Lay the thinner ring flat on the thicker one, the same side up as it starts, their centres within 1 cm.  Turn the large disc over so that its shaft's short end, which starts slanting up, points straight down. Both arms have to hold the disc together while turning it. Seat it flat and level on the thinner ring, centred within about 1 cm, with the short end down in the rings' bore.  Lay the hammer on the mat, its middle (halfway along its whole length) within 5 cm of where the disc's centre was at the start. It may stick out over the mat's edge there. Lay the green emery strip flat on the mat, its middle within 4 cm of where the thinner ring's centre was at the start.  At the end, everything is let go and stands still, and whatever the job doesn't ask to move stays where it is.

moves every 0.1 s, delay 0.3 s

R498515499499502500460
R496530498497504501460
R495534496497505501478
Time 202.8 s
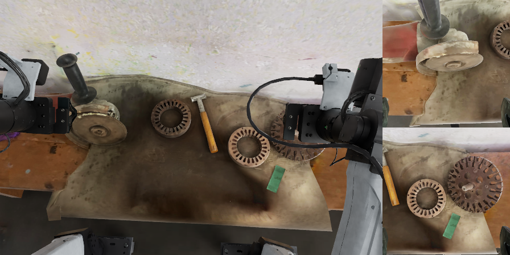C567 R562629307503586551600499495088 L423628313508587548599497489098

R494533495498506501500
R494533495498507501500
R494536494498507501500
R496526496498506500500
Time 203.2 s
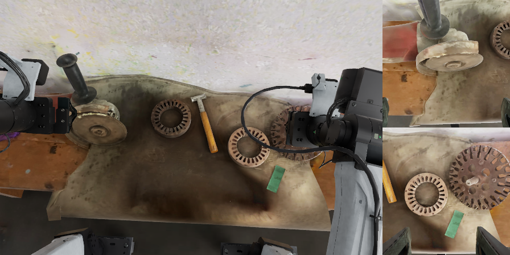C567 R560642306503588547600501492056 L423628313508587548599497489098

R496526496498507500500
R496528497499507500500
R495537495498508501500
R496526496499507500500
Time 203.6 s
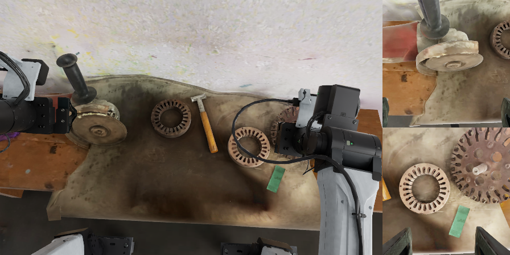C567 R559653305505590543599501487056 L423628313508587548599497489098

R497526498499507500500
R498528501500507500500
R498537500498508501500
R498528500498506501500
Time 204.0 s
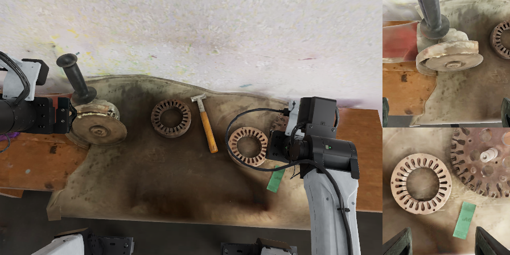C567 R557665304506592539598501481056 L423628313508587548599497489098

R499529504497506501500
R500532508497506500500
R500536508496506500500
R500526503496505500500
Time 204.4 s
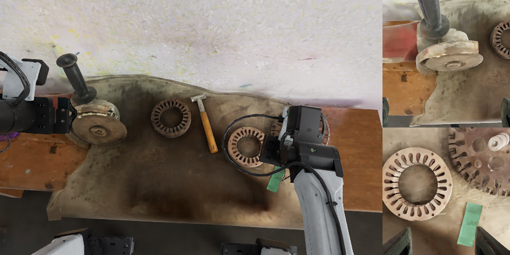C567 R557674305507592538597502476056 L423628313508587548599497489098

R501520504498504500500
R501517507
R501518506
R500517504
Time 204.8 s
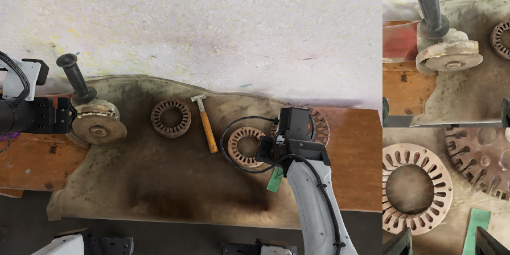C567 R557684307508594534596502472056 L423628313508587548599497489098

R500513504
R501511503
R501509503
R501509503
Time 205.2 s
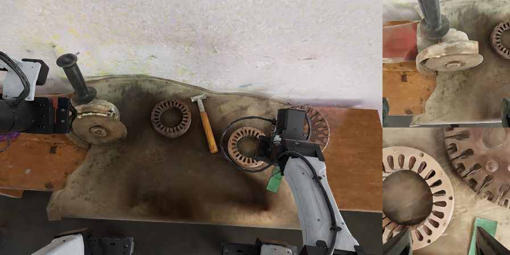C567 R558689309508594533596502471056 L423628313508587548599497489098

R501510503
R501510502
R501507501
R501504501
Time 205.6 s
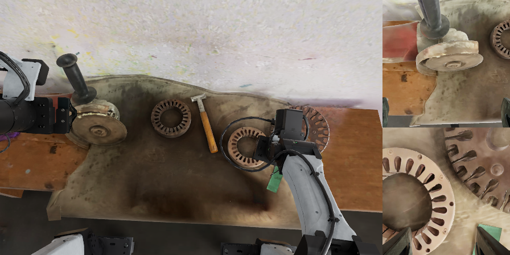C567 R558692310508594534596502471056 L423628313508587548599497489098

R501502501
R501502501
hold
hold
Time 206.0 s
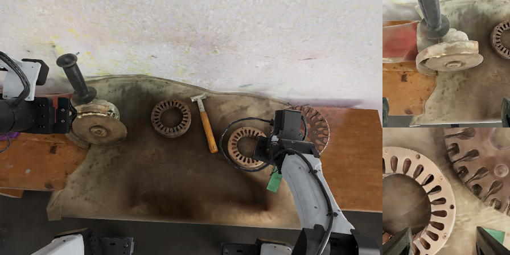C567 R558693310508594533596502471056 L423628313508587548599497489098

hold
hold
hold
hold
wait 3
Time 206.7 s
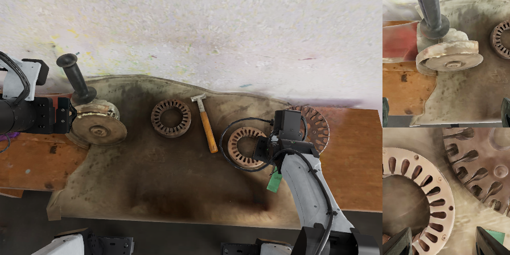C567 R558694310509594533596501470056 L423628313508587548599497489098

R498508501499504500500
R498514502499507499500
R497517502498509499500
R499511500498508499500
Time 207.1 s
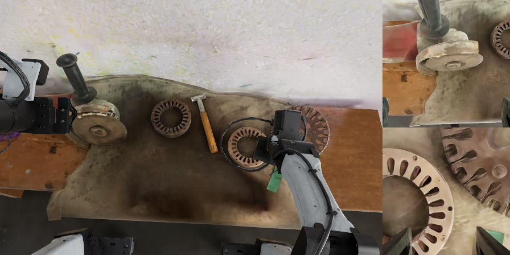C567 R558695311510594533595501469056 L423628313508587548599497489098

R501508501499506500500
R502507503500504500500
R501508502
R501508501
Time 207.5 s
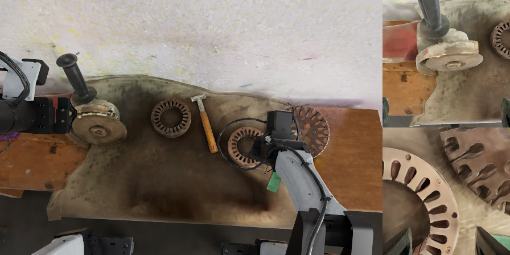C567 R557699311513594531593500463056 L423628313508587548599497489098

R501508502
R502508502
R502507501
R501504500499501499460
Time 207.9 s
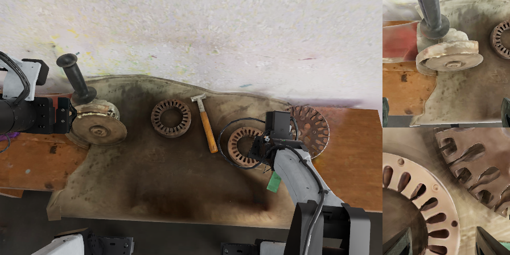C567 R558702312513594531592500461056 L423628313508587548599497489098

R501501500500501499460
R501499500500501500467
R501499500500499499471
R501499500500499499471
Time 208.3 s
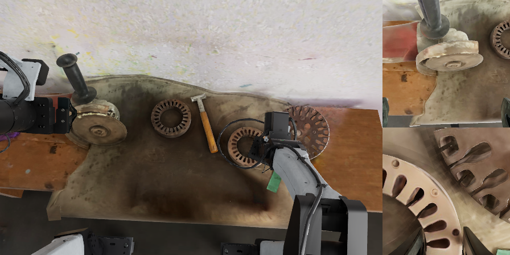C567 R558703313513594530591500460030 L423628313508587548599497489098

R501499500500499499471
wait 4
R501486511505499500490
R500472522511500500490
R499458532516500501490
R499445543522500502490
R492428543521500503490
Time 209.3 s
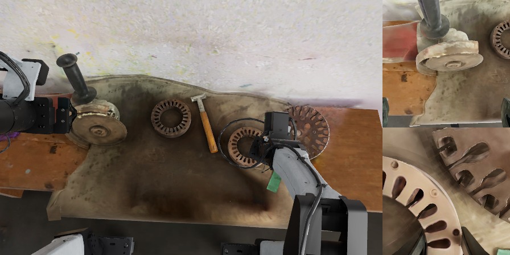C567 R558703313514594530591500459030 L423628313508587548599497489098

R492430542520500503490
R492434541522500503490
R487427539521501504490
R488436532517501504490
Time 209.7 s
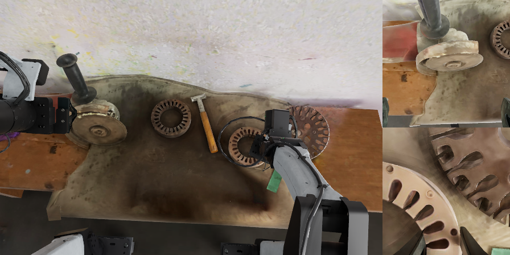C567 R558698315515593532592499460029 L423628313508587548599497489098

R475428538518500505490
R479434538520500506490
R468429540519499507490
R475438534517501507490
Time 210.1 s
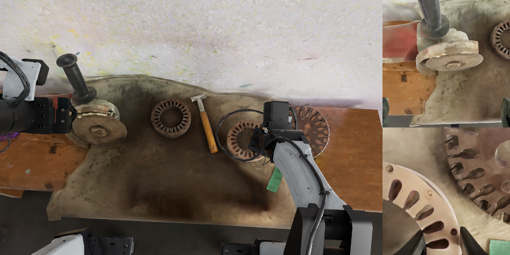C567 R556692317516594532592498462029 L423628313508587548599497489098

R467447536516500507490
R461458537515500507490
R454466536511499507490
R464467531511500507490
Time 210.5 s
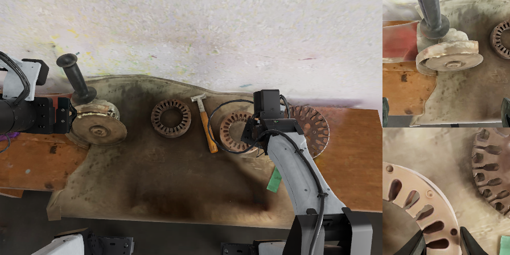C567 R548684322514592536594500465029 L423628313508587548599497489098

R464464532512500508490
R462458535514501508490
R453457539515499508490
R448456539514499509490
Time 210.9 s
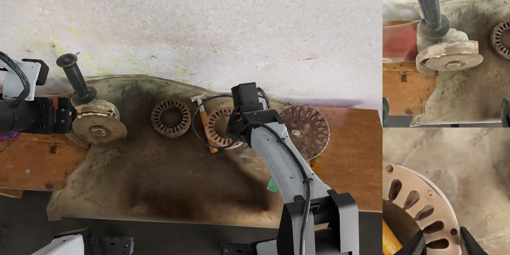C567 R539687325512593534595499469029 L423628313508587548599497489098

R448457537513499509490
R450458536513500509490
R450457536514500509490
R449456535513499510490
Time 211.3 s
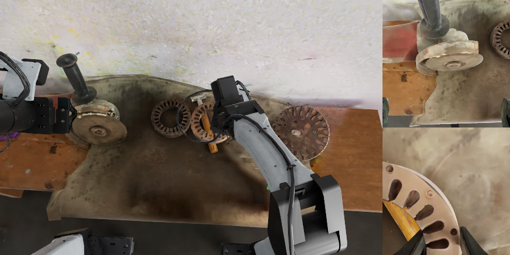C567 R526686331509593535597500475029 L423628313508587548599497489098

R449455534513499510490
R448454534513500510490
R447453534513501510490
R450453533513501511490
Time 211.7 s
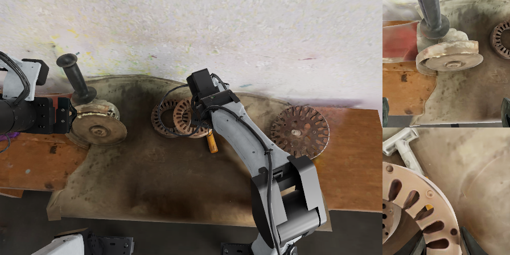C567 R511686337507593536598500481029 L423628313508587548599497489098

R453460532513503511490
R456467531513504511490
R470481523510504509490
R482492514507504507490
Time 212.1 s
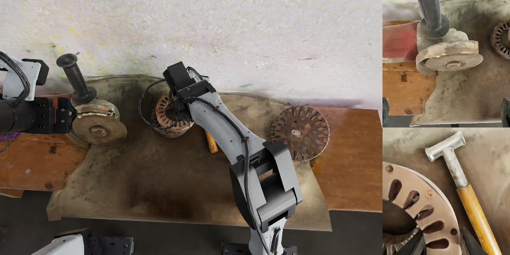C567 R499686342505593537599501483029 L423628313508587548599497489098

R490489512507504506490
R492485511508504507490
R492483512508503507490
R492483511507503506490
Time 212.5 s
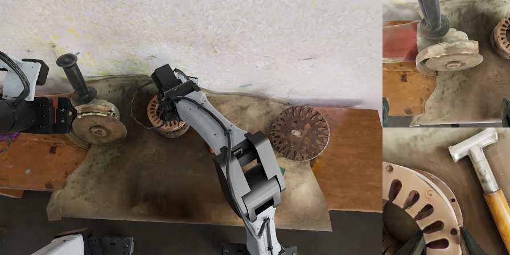C567 R496694343506593535599500483029 L423628313508587548599497489098

R492483510506503505490
R493486508505502505490
R494487507504502504490
R495491505503502503490
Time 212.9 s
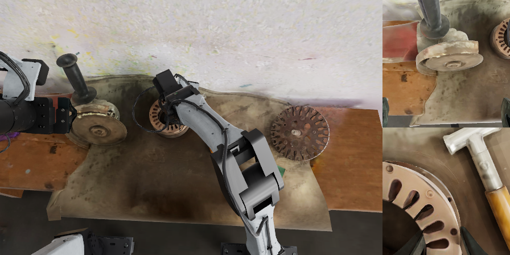C567 R496697342507594534598499483029 L423628313508587548599497489098

R496492505502502503490
R496494503502502503490
R497497502501502502490
R498499501
R499502500499501501490
R499504499
R499504499
R500504499
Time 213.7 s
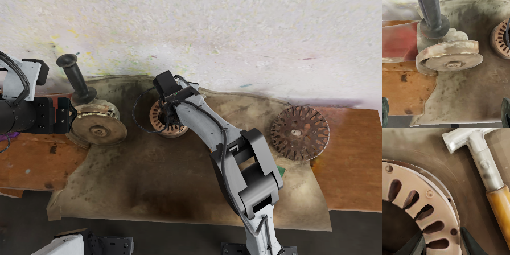C567 R496697342507594534598499483029 L423628313508587548599497489098

R500504499
R499504498
R499504498
R499503498
R500503498
R500503498
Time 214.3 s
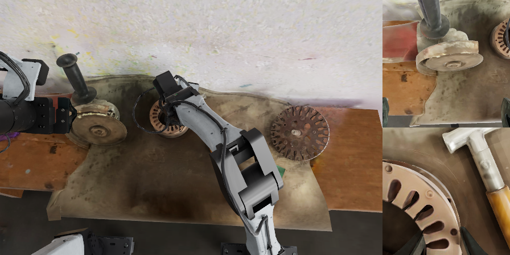C567 R496698342507594535598499482029 L423628313508587548599497489098

R499503498
R499503498
R499503498
R500503498
R500503498
R499503498
R500503498
R499503498
R499503498
R499503498
R499503498
R500503498
R500503499
R500503499
R499503499
R500503499
R500503499
R499502499
R500503499498501500527
R500503499498501500527
R499502499499501500522
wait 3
R497488504502500502500
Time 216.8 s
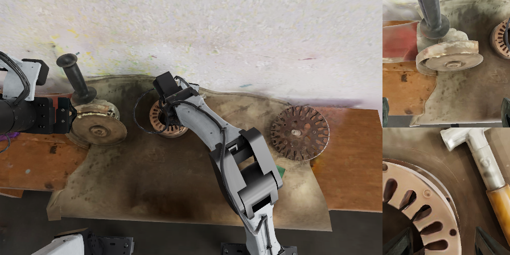C567 R496699342507594534598499481054 L423628313508587548599497489098

R494475507505500504500
R493456509508500506500
R491436512512500509500
R498421511512503509500
R506413509509506509500
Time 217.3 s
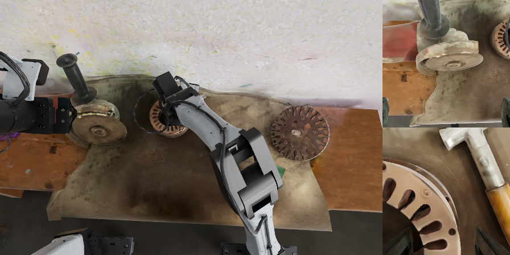C567 R496697341507594534598499481054 L423628313508587548599497489098

R521431505506510509500
R531451503505512509500
R542466500503514508500
R545476494501514506500
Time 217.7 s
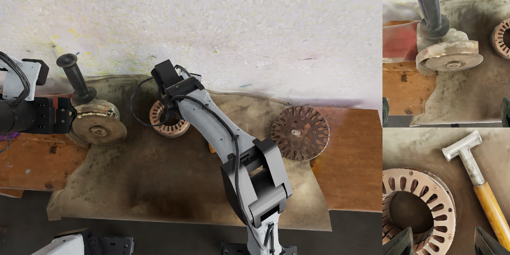C567 R497680341505593538597504478054 L423628313508587548599497489098

R545481491499514506500
R545483490499514506500
R545483491500514506500
R545483490500514506500
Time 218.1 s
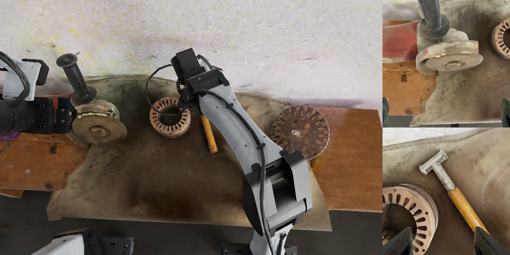C567 R512674340506593536592509462054 L423628313508587548599497489098

R544483490500513506500
R545484489499513506500
R545485489499513506500
R543485489500513506500
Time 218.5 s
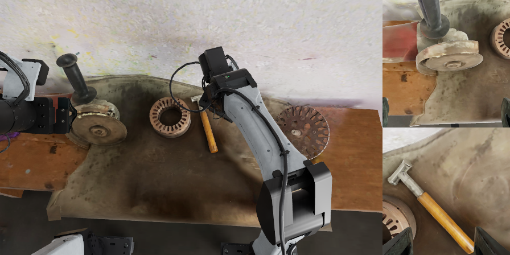C567 R527672337508594532585511448054 L423628313508587548599497489098

R543485489500513506500
R543485488500513506500
R543485489500512505500
R542486488500512505500
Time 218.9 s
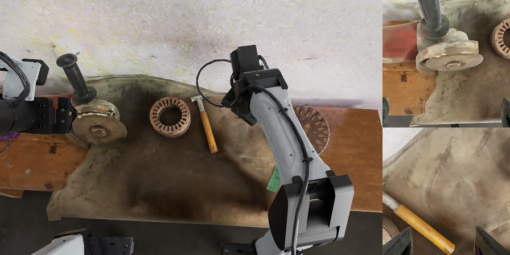C567 R541670333509596527575512435054 L423628313508587548599497489098

R542485489500512505500
R542484490501512505500
R542482492502511504500
R542479495503511504500
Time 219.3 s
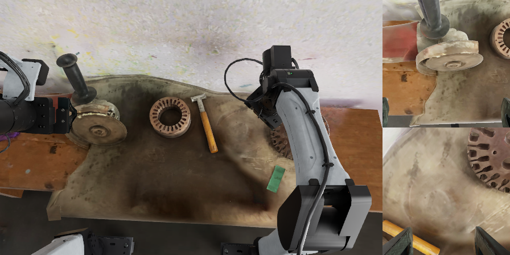C567 R554670329509597522565511425054 L423628313508587548599497489098

R542478496504510504500
R540488497503511504500
R534498497502510504500
R528504498500509504500
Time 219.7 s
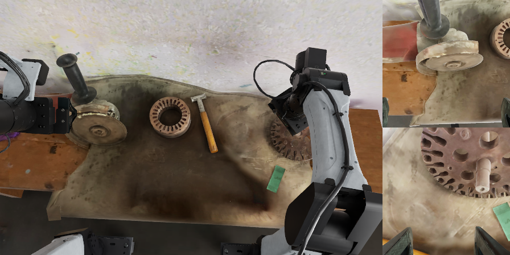C567 R569668324508598518550512414054 L423628313508587548599497489098

R520503500501506503500
R512506502500503502500
R506507504499501502500
R504510505498501502500
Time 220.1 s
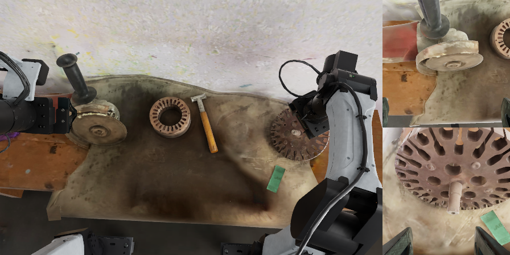C567 R577670322506599515542511410054 L423628313508587548599497489098

R504509505
R504505504500501502500
R504502504
R504504503500501502500
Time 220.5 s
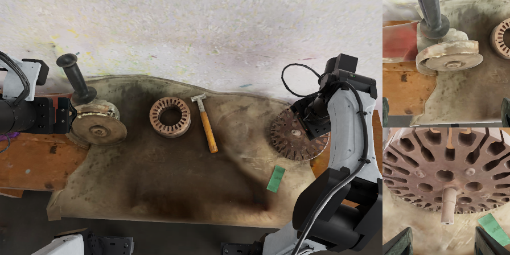C567 R578674322505599511541508409054 L423628313508587548599497489098

R504504503499501501500
R504505503
R505502503
R504498503
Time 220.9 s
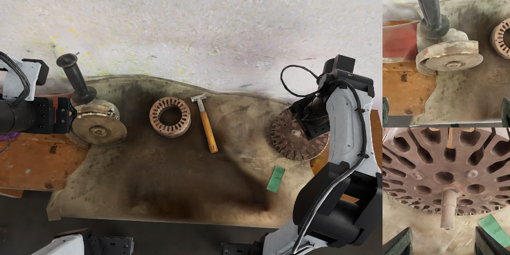C567 R577676322504600509541507409054 L423628313508587548599497489098

R504498503
R504498503
R505498503
R504498503
R504498503
R504498503
R505498503
R505498503
R504498502
R504498502
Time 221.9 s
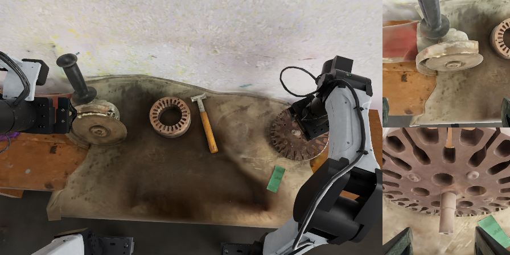C567 R578677323503600508541506409054 L423628313508587548599497489098

R504498502
R503498502
R502498502
R501498502
R501498502
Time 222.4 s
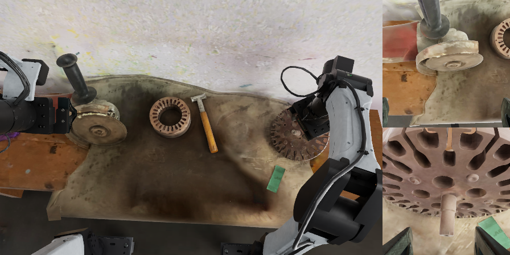C567 R578677323503600509540507409054 L423628313508587548599497489098

R501498502
R501498502
R501498502
R500498502
R500498502
R500498502
R500498502
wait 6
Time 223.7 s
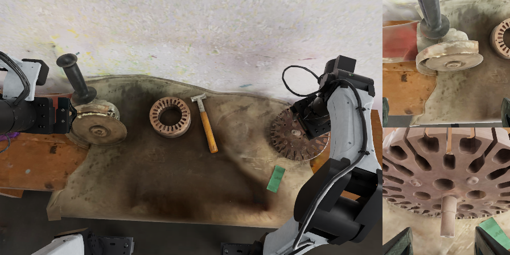C567 R579677323503599510540508409054 L423628313508587548599497489098

hold
R500510499496500502500
R501519499493501504500
R500525497491501505500
R500525495491501505500
R499518495493500504500
R499514496495500503500
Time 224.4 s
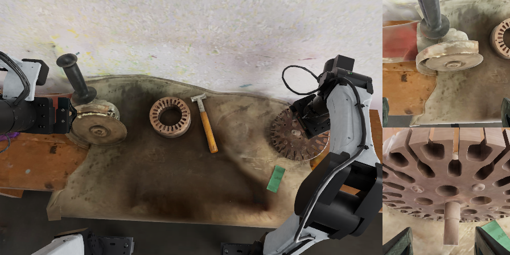C567 R579683324500600504539504408054 L423628313508587548599497489098

R499510496496500502500
R499509496496500502500
R500506496497500501460
R500503496498500501460
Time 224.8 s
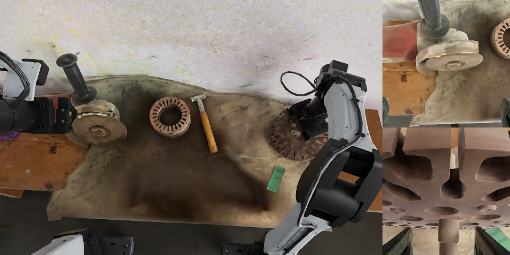C567 R579687324497600499539500408054 L423628313508587548599497489098

R500501496498500500467
R499500498499500501483
R499500498499500501484
R499500499499500501484
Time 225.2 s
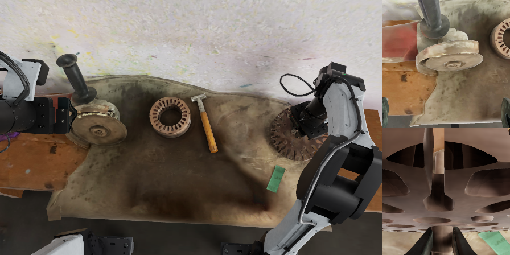C567 R579688323497600497539498408017 L423628313508587548599497489098

R502487504504500498490
R505473510509500496490
R506462512512500495490
R507452515515500494490
R507446517517500493490
R508440519519500492490
R508440519519500492490
R508440519519500492490
R508440518519500492490
R508440518519500492490
R508442517518500493490
R507444515517500493490
R507444515517500493490
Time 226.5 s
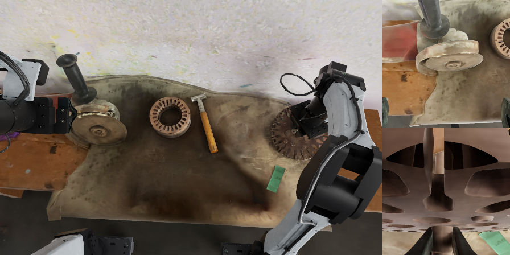C567 R579688324497600498539499408017 L423628313508587548599497489098

R507445514517500493490
R506446514517500493490
R506446513517500493490
R506446513516500493490
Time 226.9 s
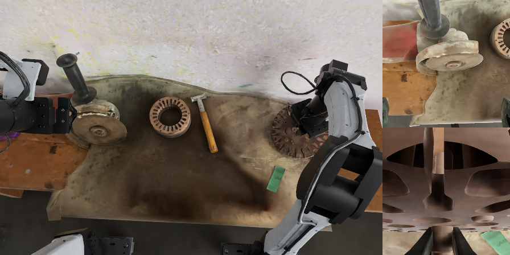C567 R580687324498600499539500408017 L423628313508587548599497489098

R506446513516500493490
R506446513517500493490
R506446513517500493490
R506446513516500493490
R506446513516500493490
R506446513517500493490
R506446513517500493490
R506446513516500493490
R506446513516500493490
R506446513517500493490
R506446513517500493490
R506446513516500493490
R506446513516500493490
R506446513517500493490
R506446513517500493490
R506446513516500493490
R506446513516500493490
R506446513517500493490
R506446513517500493490
R506446513516500493490
R506446513516500493490
R506446513517500493490
R506446513517500493490
R506446513516500493490
R506446513516500493490
R506446513517500493490
R506446513517500493490
R506446513516500493490
R506446513516500493490
R506446513517500493490
R506446513517500493490
R506446513516500493490
R506446513516500493490
R506446513517500493490
R506446513517500493490
R506446513516500493490
R506446513516500493490
R506446513517500493490
R506446513517500493490
R506446513516500493490
R506446513516500493490
R506446513517500493490
R506446513517500493490
R506446513516500493490
R506446513516500493490
R506446513517500493490
R506446513517500493490
R506446513516500493490
R506446513516500493490
R506446513517500493490
R506446513517500493490
R506446513516500493490
R506446513516500493490
R506446513517500493490
R506446513517500493490
R506446513516500493490
R506446513516500493490
R506446513517500493490
R506446513517500493490
R505435510516500493490 L505513498496498493472
R503424507516500493490 L510526496491497487472
R504425509517500493490 L511524496492497487486
R502420508519499492490 L512525496491496484500
R502426507519499492490 L509517497494496488500
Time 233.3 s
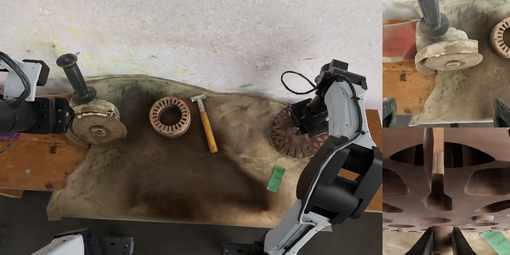C567 R579685323497600497539498408017 L425631313511589545599493490071

R502430508519499492490 L507512498495497491500
R500422504519499492490 L509517496493496488500
R500425504519499492490 L508516497494497489500
R501428505519499492490 L506513497495497492500
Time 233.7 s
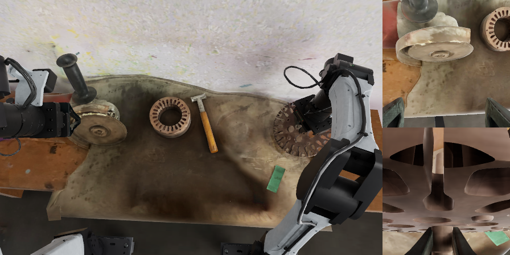C567 R579680323497600497539498408017 L427637311519590539598482494071

R491427500520492493490 L509515496493496488500
R481422494519485494490 L513523493490494483500
R482425494519486494490 L511521494491495485500
R486429499520490494490 L509512496494497490500
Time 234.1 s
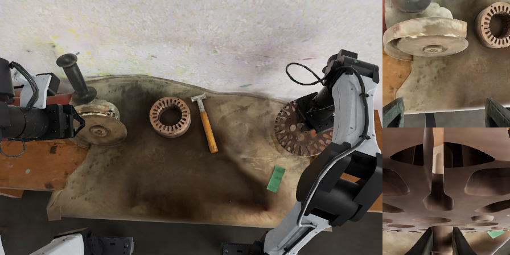C567 R579676322497600497540498409017 L429642310525591534596474498071

R492437504521494494490 L506504499497498494500
R484440499519489494490 L509511495494496489500
R472440491518484495490 L513520491490493484500
R472440491518484495490 L512518492490494485500
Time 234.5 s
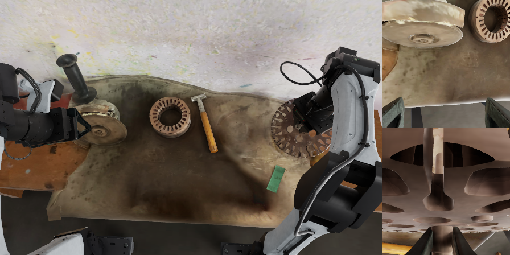C567 R575670320496600497548500412017 L431645309531590530594467503071

R465444485517482497490 L514517492490493484500
R460451479515480498490 L515518491489492482500
R469459480513484498490 L513515492490493484500
R466462479512483498490 L514514493490492483500
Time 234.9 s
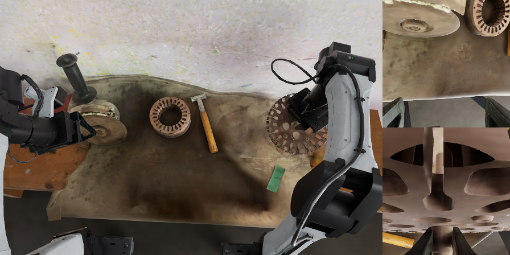C567 R568665320497600502559503419017 L433650306540589523590457511071

R464463478513481499490 L516514491489491481500
R472464483514485498490 L513512492490492484500
R468463482514483499490 L514511493490491483500
R465465480513481500490 L515511492489490482500
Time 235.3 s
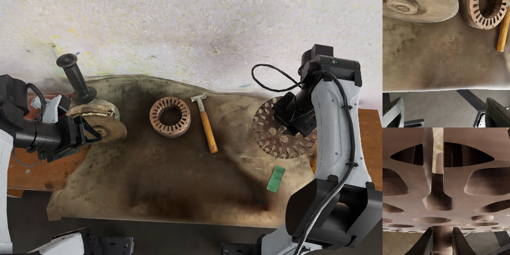C567 R558664315496600500572502430017 L437656303551585517582447522071

R471467482513485500490 L513509493490491485500
R468468480512483501490 L514507493490490484500
R465469479512482502490 L515508493489489482500
R472469481512485501490 L512506494491491484500
